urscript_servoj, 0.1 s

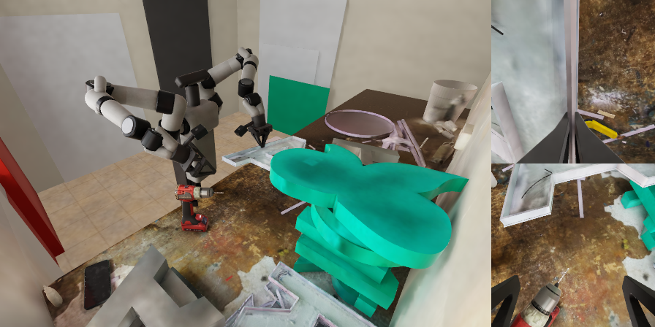R joints -67 126 -55 -129 67 4 -66, 313 -278 346, 35 68 -64, 90 -43 3, 89. L joints -118 47 -86 -123 29 37 -62, 347 25 290, 21 -3 -98, -88 43 -21, 4. Camera 793 -752 804, -47 68 -56, 83 56 0
servoj([-1.1696, 2.1910, -0.9565, -2.2551, 1.1637, 0.0674, -1.1572]) # right
rq_move(3) # right
servoj([-2.0583, 0.8233, -1.5017, -2.1391, 0.5029, 0.6374, -1.0854]) # left
rq_move(243) # left

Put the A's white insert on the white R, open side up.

servoj([-1.1893, 2.2050, -0.9779, -2.2860, 1.2069, 0.0738, -1.1333]) # right
rq_move(0) # right
servoj([-2.0506, 0.7398, -1.4656, -2.1116, 0.5299, 0.6993, -1.0581]) # left
rq_move(255) # left
